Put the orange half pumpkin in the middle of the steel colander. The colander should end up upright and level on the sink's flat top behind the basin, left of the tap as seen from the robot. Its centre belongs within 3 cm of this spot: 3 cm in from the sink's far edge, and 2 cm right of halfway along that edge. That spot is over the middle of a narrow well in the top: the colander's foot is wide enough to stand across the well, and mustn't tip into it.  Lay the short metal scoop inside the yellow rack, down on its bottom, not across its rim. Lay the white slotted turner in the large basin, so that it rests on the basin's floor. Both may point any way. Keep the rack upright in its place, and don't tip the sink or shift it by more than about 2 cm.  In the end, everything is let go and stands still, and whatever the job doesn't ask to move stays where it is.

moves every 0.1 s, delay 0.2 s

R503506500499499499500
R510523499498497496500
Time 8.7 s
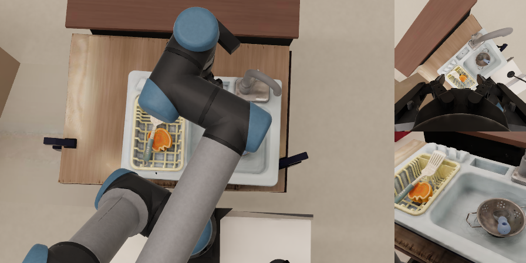C581 R505813328498600497570500429085

R518547496496495493500
R524567490494493490500
R526578482491491488500
R524581475490490487500
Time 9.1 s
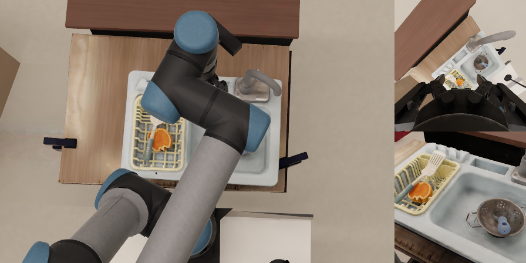C581 R510827327506600494573491433085

R520577469490490488500
R515566466491492489500
R510550468492493492500
R505532477495496495500
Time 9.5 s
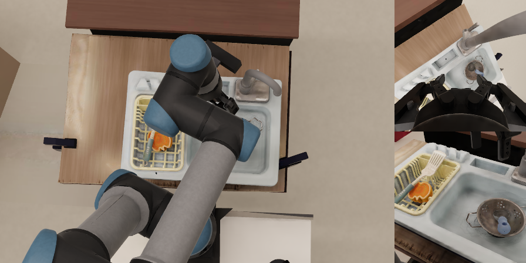C581 R519854318523596485578472444085

R501515488497498498500
R499505496
R499502498
R499502498
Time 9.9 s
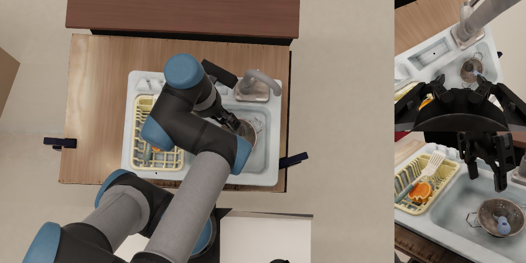C581 R520862312529594482578466448085

R499502498
R499502498
R499502499
R500501499
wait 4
R501505498500500500460
R502510497500500500460
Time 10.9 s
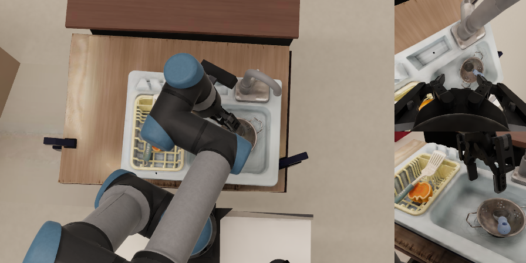C581 R520862312529594481578466448085

R503514496500500500460
R504514497500500500460
R504514497500500500465
R505514498500500500478
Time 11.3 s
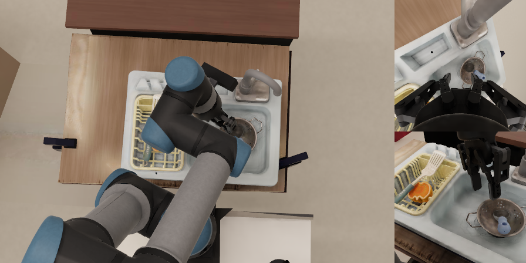C581 R521866311529594481578466448042

R504512498500500500491
R504510498
R502507498
R502505499
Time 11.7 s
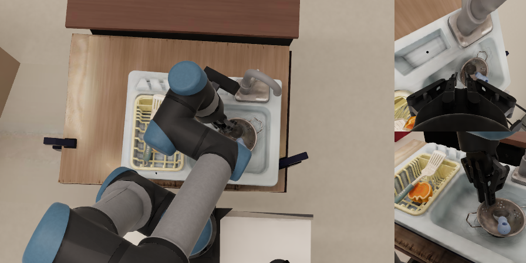C581 R522871310529594481578466448020

R501502500
hold
R501499500500500500481
R500499500500500500481
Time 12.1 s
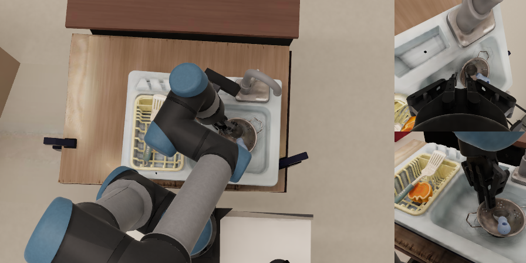C581 R523872310529594481578466448020

R500498501500500500482
R500498501500500500493
R500497501500500500493
R499496501501500500493
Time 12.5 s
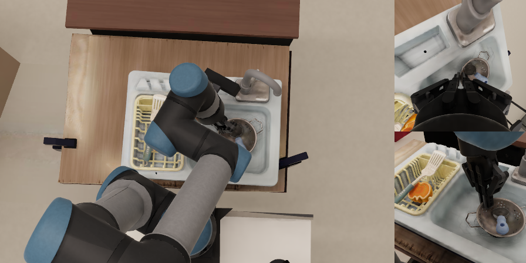C581 R523872310529594481578466448007

R499493502
R498491503
R499488502
R500486501
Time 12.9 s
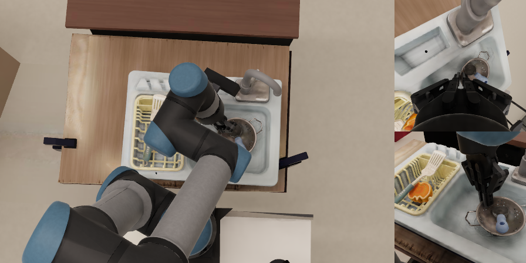C581 R522870310528594481578466448007

R502485501
R502484501
R500484501500498500493
R499484501500497500493
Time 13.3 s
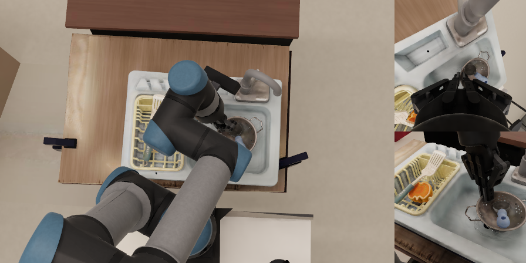C581 R522865310528594481578466448007

R496485501500494500493
R495485502501492500493
R492487502501489500493
R491488503500488499493
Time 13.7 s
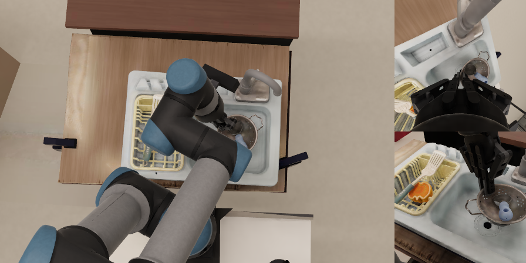C581 R521860310529594483581466453007

R489489502500487499493
R488490502500487500493
R488490502501487500493
R488490502500487500493
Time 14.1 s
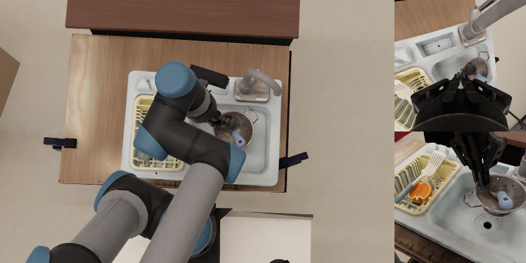C581 R518857310532594488588465466007

R489490502500487500493
R489490501500487500493
R488490502501487500493
R488490502501487500493
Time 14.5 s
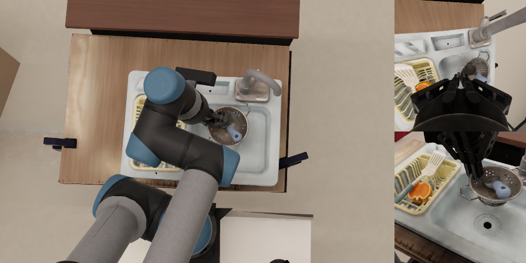C581 R514854311534594493592466481007

R492494501500492500493
R496497500500496500493
hold
hold
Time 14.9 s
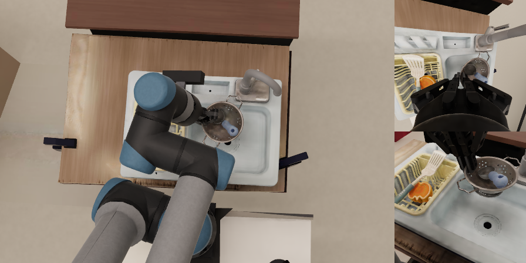C581 R511851311534594497593465491007

hold
hold
R500500503500498501493
R499500508500493501493
R497501516500485502493
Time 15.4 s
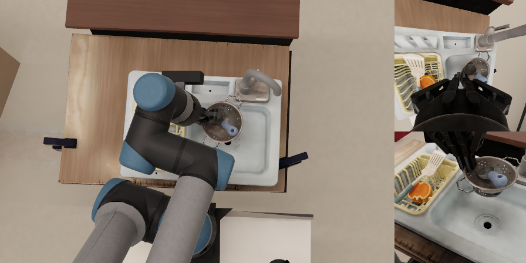C581 R510851311534594497594466492007

R495501522500478502493
R494502527500473502493
R493502528500472501493
R493502528500472500493
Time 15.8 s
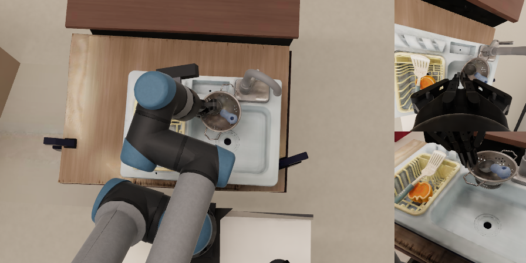C581 R509852318532595505594468515007

R493502525500474500493
R494501520500479499493
R496500513500486499493
R498500506500494500493
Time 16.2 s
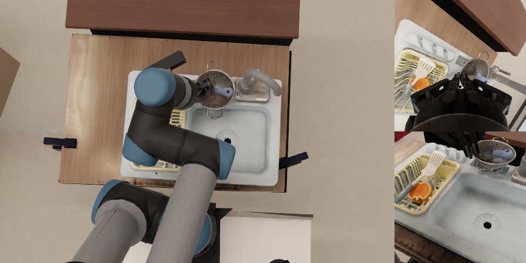C581 R507852327528595515584468544007

R500500503
hold
hold
hold
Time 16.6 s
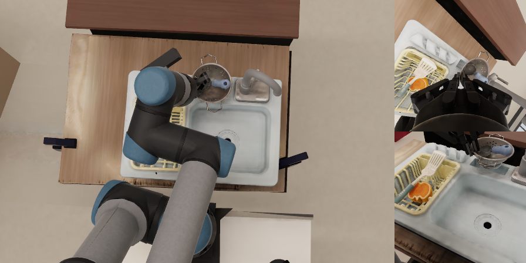C581 R506853328527595516581468549007

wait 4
R500503500
R500510500500500499493
R500513499
R500509499
R500503499
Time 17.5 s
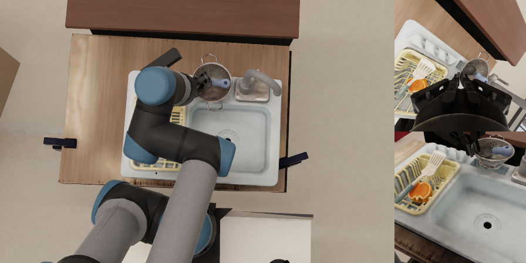C581 R506855329528594517581467549007

R499502499
R499502498
R499501499
R500501499
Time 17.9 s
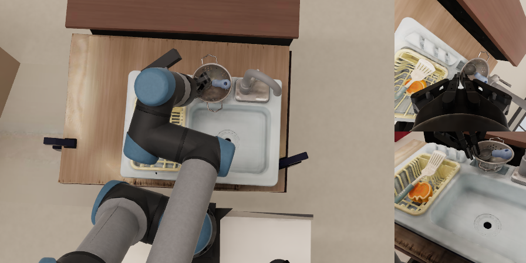C581 R506856329528594517581467549007

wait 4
R500500500500501500514
R500500500500501500514
R500499500500500500514
R500499500500500500505
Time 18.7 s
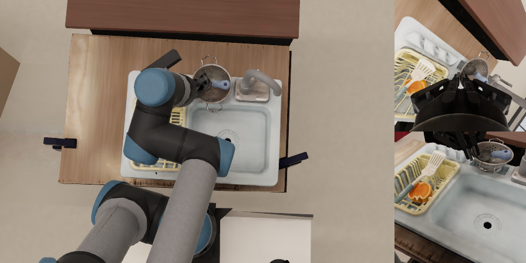C581 R506856329528594516581467548016

R499498500
R499497500
R498493499500501500500
R497489498500503500500
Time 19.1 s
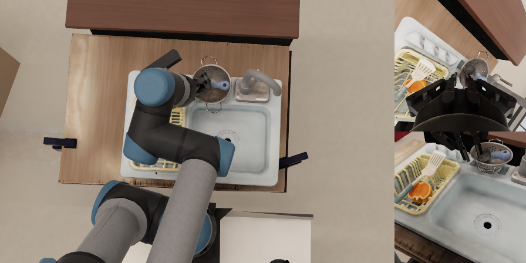C581 R506855328528595516581467548021

R496486498500507500500
R496485498500510500500
R497485498500513500500
R497485498500515499500
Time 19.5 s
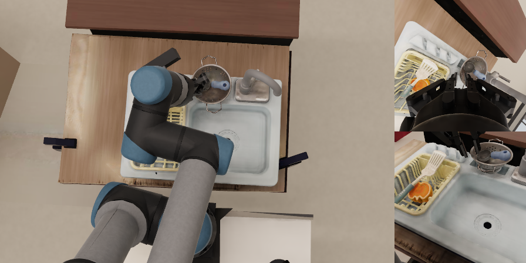C581 R505852327529595514585468542021

R498491499501510499500
R498496500501504500500
hold
hold
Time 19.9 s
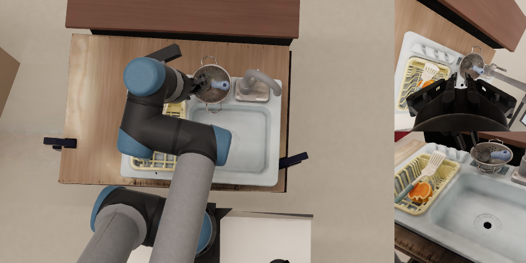C581 R504848327531594510589467530021

hold
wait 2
R498500498501502501500
R490502492502507504500
R480505483505513508500
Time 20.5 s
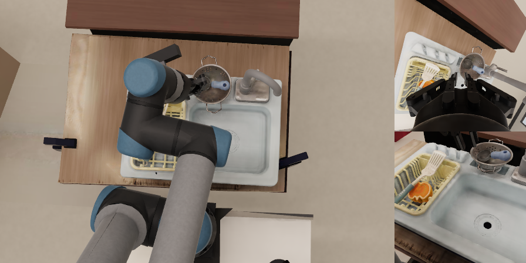C581 R504848327531595510590468530021

R470509474506519512500
R464512469507523514500
R460514467506525516500
R461515468506525516500
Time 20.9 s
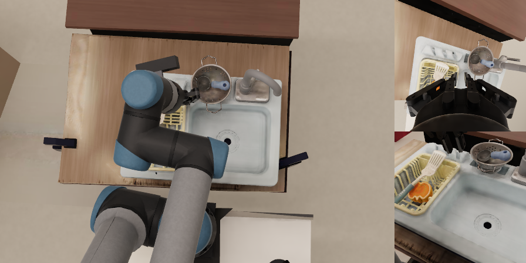C581 R494850319521597512597478508021

R465514471504523514500
R472512477502518511500
R481509485501511508500
R491505492501505504500
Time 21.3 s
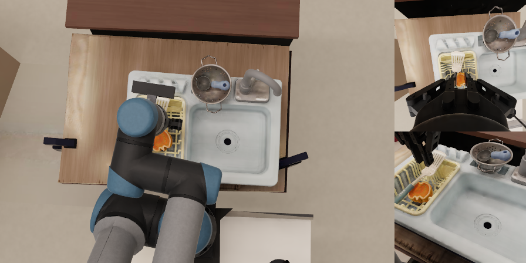C581 R483855310508599514598495481021

R497503497
R500502498
R500502499
R500502499
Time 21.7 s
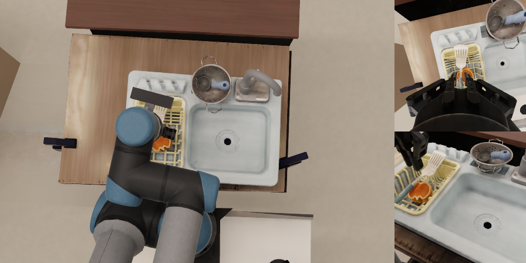C581 R480856307504599515597500474021

R499502499
hold
hold
hold
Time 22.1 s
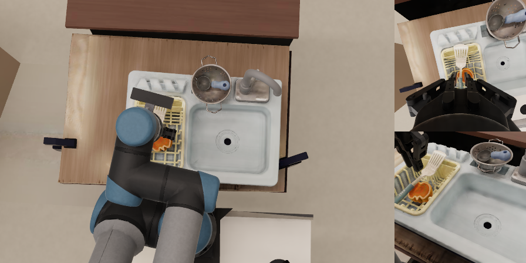C581 R479856307504599514597500474021

hold
R500506500
R500511500
R500515500
R500514500
R500515500
R500514500
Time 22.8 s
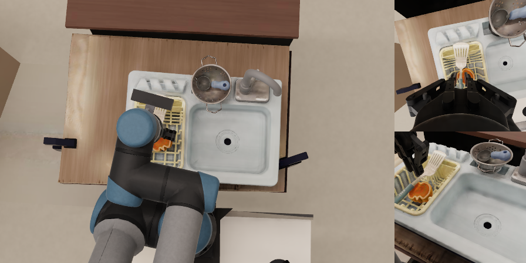C581 R479861307504599514597500474021

R500513500
R500511500
R500508500
R500505500
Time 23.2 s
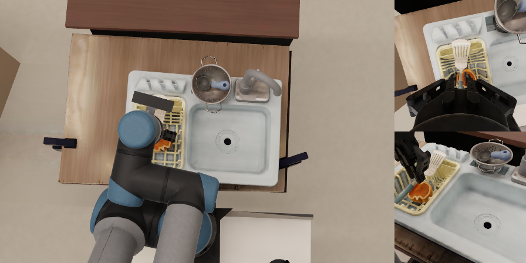C581 R479865307504599514597500474021

hold
hold
R500499500499500500479
R500498500499500500479
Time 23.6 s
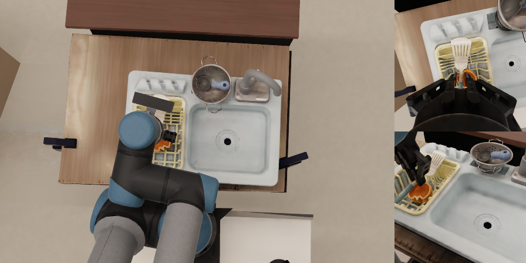C581 R479867307504599514597500474021

R500498500500500500480
R500498500500500500491
R500497501500500500491
R500496501500500500491
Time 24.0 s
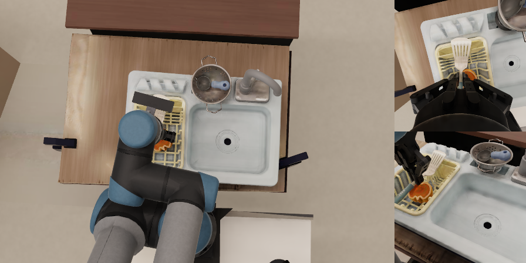C581 R479866306504599514597500474009

R501493501
R501491500
R501487501
R500484501
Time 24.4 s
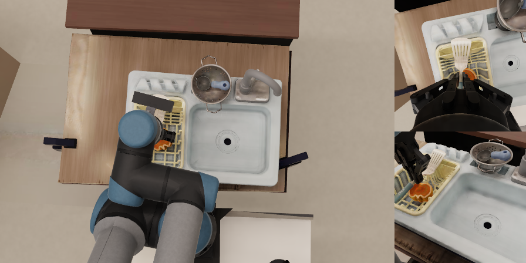C581 R479865306504599513597500474009

R500482502
R501482501
R502483501500503500491
R503482501501505500491
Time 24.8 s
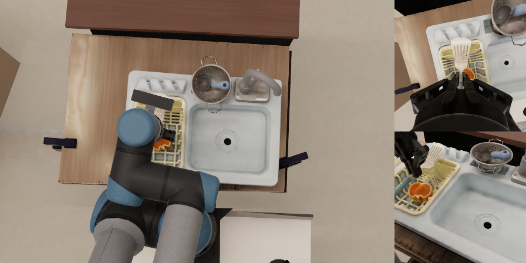C581 R479860306504599513597500474009

R505483501501508500491
R506483501501509499491
R508484500500512499491
R509484500500513500491
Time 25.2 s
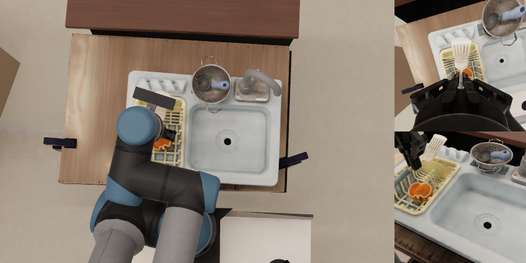C581 R481854306504599513594500466009

R510485500500515500491
R509485500501515500491
R509485500501515499491
R510485500501514500491
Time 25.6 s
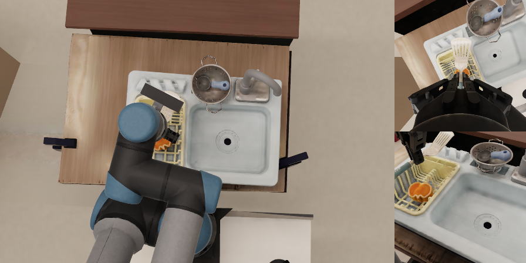C581 R484849306507599512587500450009

R510485500500514500491
R510484500500515500491
R509484500500515500491
R510485500500515500491
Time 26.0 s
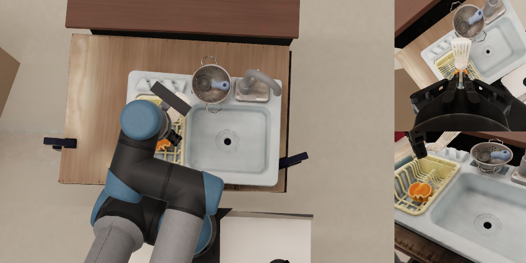C581 R486845306508599511578500437009

R510485500500515500491
R510485500501515499491
R506490500501509499491
R503495500500504499491
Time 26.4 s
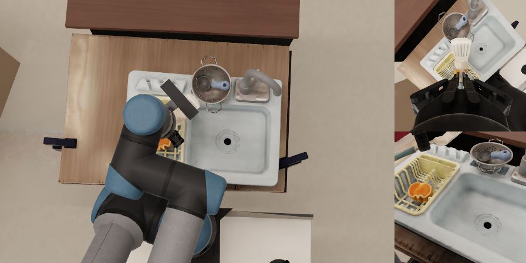C581 R490840306510599508563500422009

R501498500
R501498500
R501498500
R501498500
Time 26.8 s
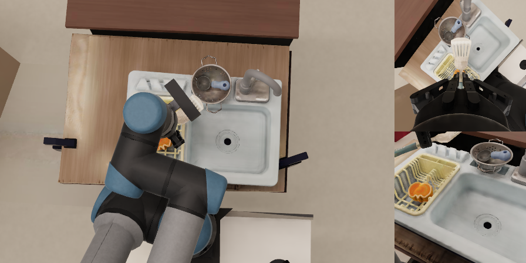C581 R491839306511599508560500420009

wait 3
R503501501500503501491
R510506503500511502491
R521513504500522505491
R531521504500533507491
R540526503500541509491
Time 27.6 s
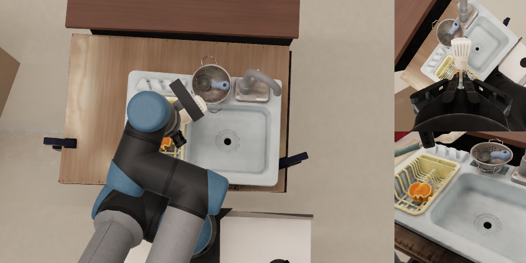C581 R494840307510599507550501413009

R544529501500547509491
R546530497501549510491
R544530493501549510491
R541527491502546509491
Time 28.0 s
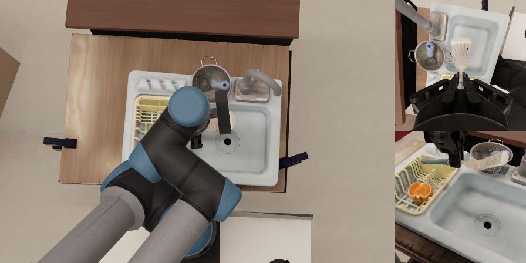C581 R510849307502600504495504400009

R535523490501540508491
R527518491501531506491
R516513494501520505491
R506507497501509502491
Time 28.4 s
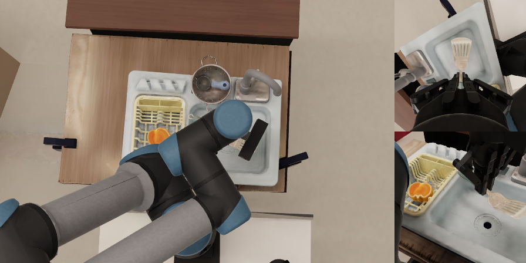C581 R523857304495600507445503416009

R501503499
R499502500
R499502500
R499502500
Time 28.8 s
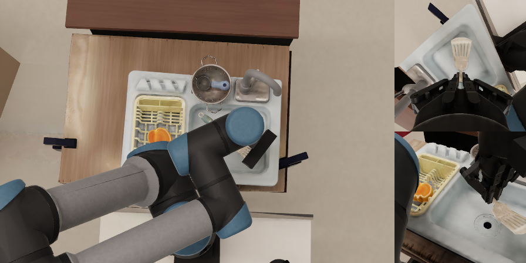C581 R525859303494599508439503421009

hold
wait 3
R500505501
R502518502
R502534502
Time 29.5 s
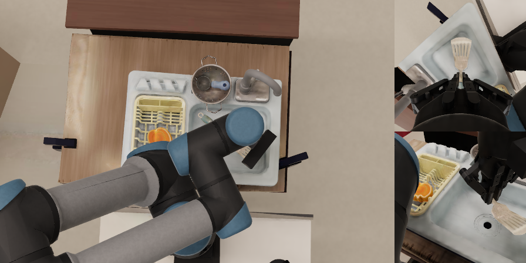C581 R525859303493599508439503421009

R501543501499500501491
R497540500
R496528499
R497513499
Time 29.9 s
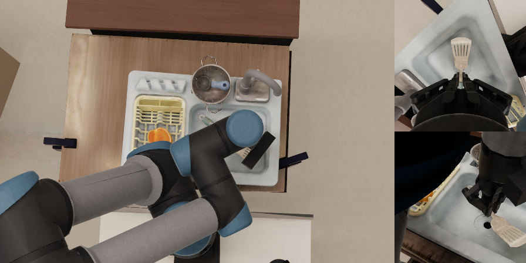C581 R526873304493599508439502421009

R499503499
R500500500
hold
hold
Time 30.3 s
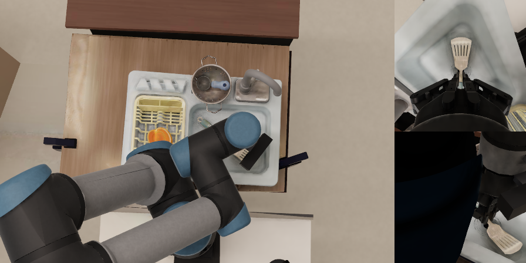C581 R525876304493599508439501421009

hold
hold
R500500500500500500514
R500500500500500500514
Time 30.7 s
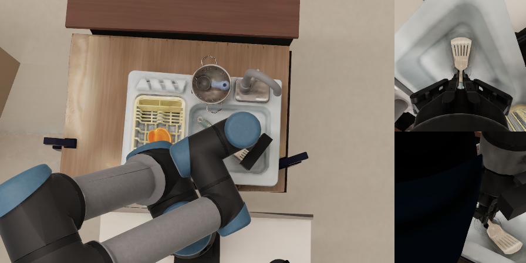C581 R525876304493599508439501421009

R500499500500500500514
R500499500500500500505
R501498500
R501497500
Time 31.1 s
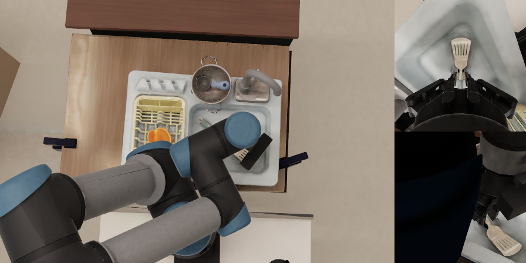C581 R525876304492599508439501421023

R501492500
R500487500
R500484500
R500484500
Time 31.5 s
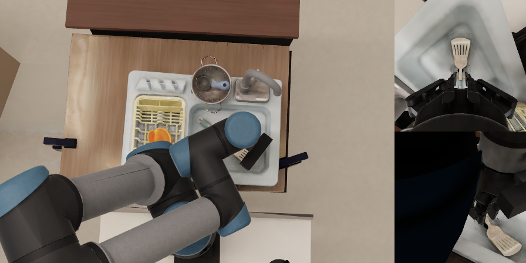C581 R525874303492599507439501421023

R499485501
R498485501
R496485501
R495485500
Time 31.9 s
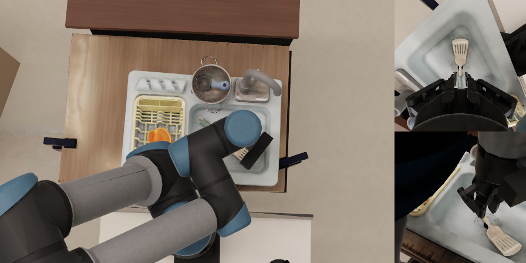C581 R524869303492599507439501421023

R494485501500500500505
R493485501500500500505
R493486501500500500507
R493486501
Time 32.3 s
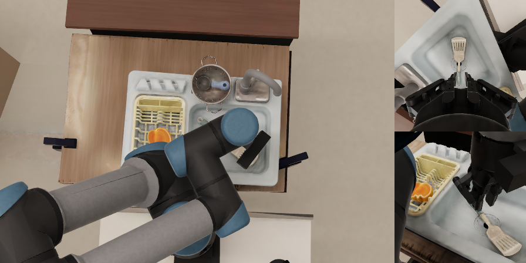C581 R522864303492599507439501421028

R494486501
R493485501
R496490501
R498495501
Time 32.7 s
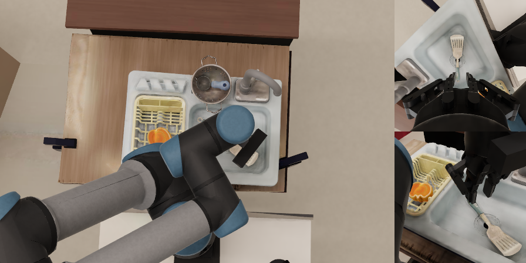C581 R519859303492599507439501421030

hold
hold
R501497502500498499500
R504491506497494497500
R508485513494488493500
